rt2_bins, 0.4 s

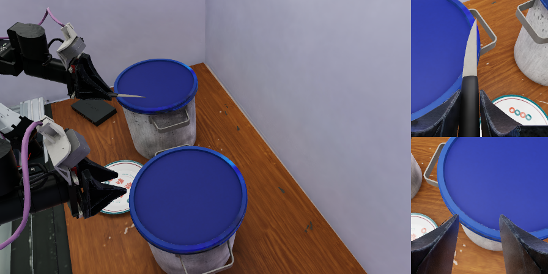R 278 -181 333, 95 18 -27, 19 -98 0, 40. L 314 125 303, 85 -46 -25, -47 -88 1, 17. Camera 319 -508 786, 26 60 -75, 92 -40 0

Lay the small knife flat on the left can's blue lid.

0 128 128 128 128 128 128 137 168 148 137 126 124 131 255
